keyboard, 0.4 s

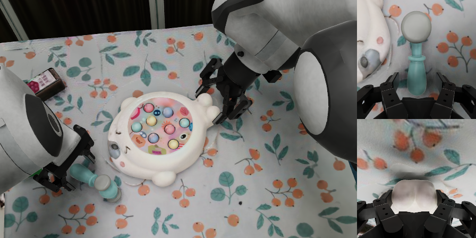R 71 796 447, -52 81 -28, 48 0 -88, 71. L -214 804 291, 25 96 -10, -53 5 -85, 62. Camera 834, 0 89 46, 100 0 0

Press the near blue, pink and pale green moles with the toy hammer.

R> x40 L> f1 w1
